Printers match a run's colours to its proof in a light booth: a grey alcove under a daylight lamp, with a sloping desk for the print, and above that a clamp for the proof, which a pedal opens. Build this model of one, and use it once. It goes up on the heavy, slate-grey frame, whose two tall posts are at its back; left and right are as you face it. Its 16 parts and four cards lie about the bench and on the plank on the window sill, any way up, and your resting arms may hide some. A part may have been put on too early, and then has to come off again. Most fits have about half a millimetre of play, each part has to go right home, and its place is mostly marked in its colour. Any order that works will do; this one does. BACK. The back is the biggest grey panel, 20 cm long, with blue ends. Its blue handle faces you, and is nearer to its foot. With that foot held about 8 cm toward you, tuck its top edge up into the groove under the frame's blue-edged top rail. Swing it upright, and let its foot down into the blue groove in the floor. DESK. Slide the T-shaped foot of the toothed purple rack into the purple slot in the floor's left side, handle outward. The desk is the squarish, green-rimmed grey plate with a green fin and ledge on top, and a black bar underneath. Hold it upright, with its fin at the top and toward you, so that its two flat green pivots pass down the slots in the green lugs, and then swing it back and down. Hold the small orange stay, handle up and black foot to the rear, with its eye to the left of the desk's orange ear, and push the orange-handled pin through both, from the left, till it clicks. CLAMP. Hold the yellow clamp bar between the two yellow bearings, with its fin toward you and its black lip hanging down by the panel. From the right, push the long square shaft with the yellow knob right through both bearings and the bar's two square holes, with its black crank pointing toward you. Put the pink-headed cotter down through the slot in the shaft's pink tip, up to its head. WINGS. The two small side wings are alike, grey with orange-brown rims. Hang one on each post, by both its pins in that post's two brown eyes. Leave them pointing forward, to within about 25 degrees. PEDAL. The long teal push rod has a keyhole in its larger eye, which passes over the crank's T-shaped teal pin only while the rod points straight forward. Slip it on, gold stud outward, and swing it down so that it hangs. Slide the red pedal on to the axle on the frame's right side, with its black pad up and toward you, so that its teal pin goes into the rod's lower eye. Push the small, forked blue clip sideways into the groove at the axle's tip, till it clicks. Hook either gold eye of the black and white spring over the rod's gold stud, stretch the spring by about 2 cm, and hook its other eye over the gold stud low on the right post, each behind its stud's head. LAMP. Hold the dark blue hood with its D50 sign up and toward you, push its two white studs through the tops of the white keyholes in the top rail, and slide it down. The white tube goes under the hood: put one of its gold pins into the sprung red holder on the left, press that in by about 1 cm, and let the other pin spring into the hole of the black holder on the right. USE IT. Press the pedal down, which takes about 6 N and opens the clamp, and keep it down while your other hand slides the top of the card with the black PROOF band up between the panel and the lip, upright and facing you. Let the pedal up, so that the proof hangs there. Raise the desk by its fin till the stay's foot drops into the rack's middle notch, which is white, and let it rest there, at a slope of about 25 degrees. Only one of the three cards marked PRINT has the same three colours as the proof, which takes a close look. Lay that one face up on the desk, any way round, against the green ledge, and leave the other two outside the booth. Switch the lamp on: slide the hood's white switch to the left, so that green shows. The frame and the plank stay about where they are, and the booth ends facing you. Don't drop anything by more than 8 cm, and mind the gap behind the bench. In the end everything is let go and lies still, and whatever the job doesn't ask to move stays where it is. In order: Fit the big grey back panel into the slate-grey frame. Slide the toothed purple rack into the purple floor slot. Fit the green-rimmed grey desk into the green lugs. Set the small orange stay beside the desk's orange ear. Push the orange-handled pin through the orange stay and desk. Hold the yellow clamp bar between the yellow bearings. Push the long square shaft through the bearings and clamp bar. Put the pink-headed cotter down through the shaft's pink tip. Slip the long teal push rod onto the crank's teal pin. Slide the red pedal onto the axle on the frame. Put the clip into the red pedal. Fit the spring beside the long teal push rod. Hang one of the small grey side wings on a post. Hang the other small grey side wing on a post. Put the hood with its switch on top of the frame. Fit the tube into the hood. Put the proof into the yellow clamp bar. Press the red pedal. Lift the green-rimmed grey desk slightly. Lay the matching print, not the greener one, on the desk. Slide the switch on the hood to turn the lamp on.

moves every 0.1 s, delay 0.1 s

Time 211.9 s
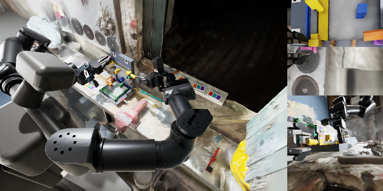C551 R494653411425534557564511576031e530611298 L446651452566493575425500566020e343613431

L474503471e478504491
L485504483e487502494
L495502495
hold
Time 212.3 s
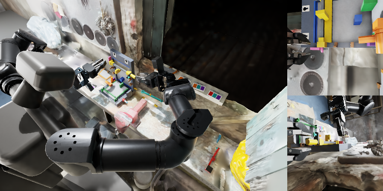C551 R494653411425534557564511576031e530611298 L439651445566493575425500566020e338614429

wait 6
R499482500500500500495
R499465500500500500495
R500470501
R501487501
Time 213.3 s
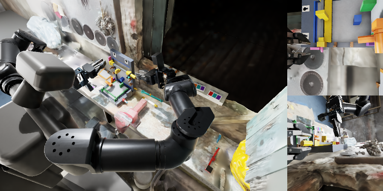C551 R494646411425534557564511576027e530608297 L439651445566494575425500566020e337614428

hold
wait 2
R506525502495499493500e498498511
R519567506485497480500e494492532
R524575505482496476500e491490539
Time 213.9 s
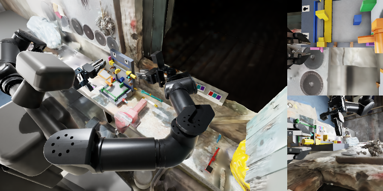C551 R496652412428543555564509577027e530607299 L439651445566494575425500566020e337614428

R514538503490498486500e494493523
R505507502498500496500
R502500501
hold
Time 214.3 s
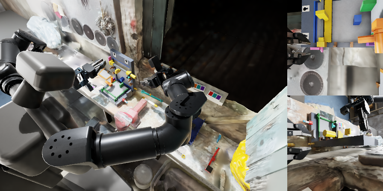C551 R501666413435560546563508577027e527604308 L439651445566494575425500566020e337614428

hold
R501509500498499497500e498501506
R502529500491495490500e494501520
R505551499483492481500e486501538
R511561500478490473500e478502551
R520557502477490467500e471503557
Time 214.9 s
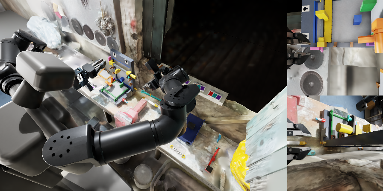C551 R504680412447579530559509580027e524605317 L439651445566494575425500566020e337614428

R525542507480492466500e465503556
R525525511484495468500e464503549
R521511512489497473500e468503538
R510502510494498483500e478502523
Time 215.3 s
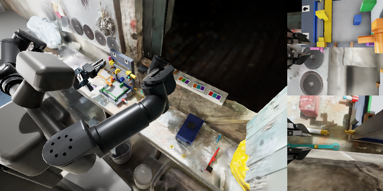C551 R516694415489599503555503584027e512605336 L439651445566494575425500566020e337614428

R503501504497499493500e490502510
hold
hold
hold
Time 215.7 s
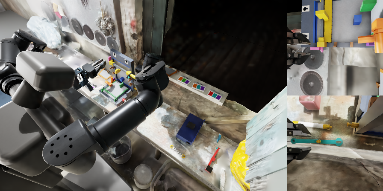C551 R517694417499600500554501584027e507606342 L439651445566494575425500566020e337614428

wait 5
R500504500
R499508500
R499509500
R499508500
